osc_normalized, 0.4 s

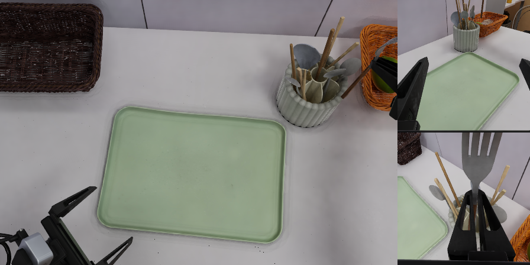R 428 -248 280, 69 67 -27, 67 -73 -10, 6. L 169 171 235, 66 -75 5, -76 -66 2, 96. Camera 71 27 925, 33 2 -94, 5 -100 0

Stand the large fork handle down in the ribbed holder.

[0.019, 0.011, -0.010, -0.022, -0.055, 0.026, 1.00, 0.000, 0.000, 0.000, 0.000, 0.000, 0.000, -0.99]
